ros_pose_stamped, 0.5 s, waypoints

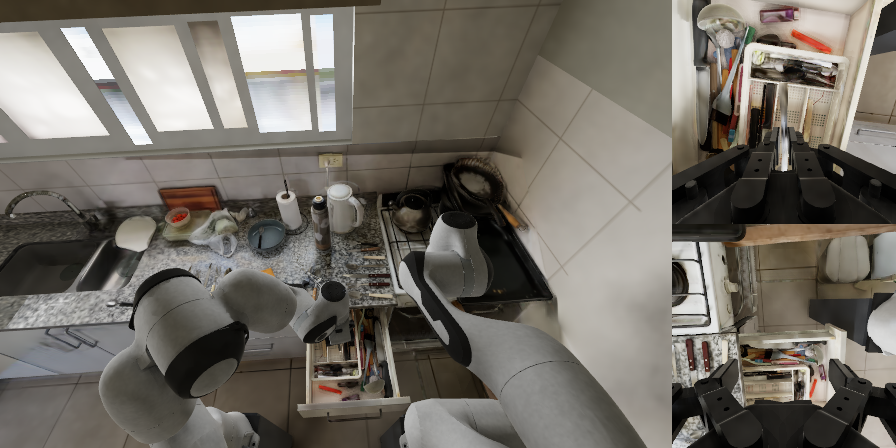R 323 -302 499, -4 -2 -100, -100 -2 4, 85. L 303 -23 251, 0 -1 -100, -20 98 -1, 8. Camera -67 -49 1268, 67 3 -75, 1 -100 -3
right_pose: {position: {x: 0.3227, y: -0.3022, z: 0.4990}, orientation: {x: 0.716, y: -0.698, z: -0.008, w: 0.022}}
right_gripper: {position: 0.0849}
left_pose: {position: {x: 0.3032, y: -0.0234, z: 0.2512}, orientation: {x: -0.100, y: 0.995, z: -0.004, w: 0.002}}
left_gripper: {position: 0.0085}

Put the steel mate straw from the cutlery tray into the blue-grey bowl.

right_gripper: {position: 0.0850}
left_pose: {position: {x: 0.3539, y: 0.0336, z: 0.2999}, orientation: {x: -0.083, y: 0.997, z: 0.002, w: 0.001}}
left_gripper: {position: 0.0000}
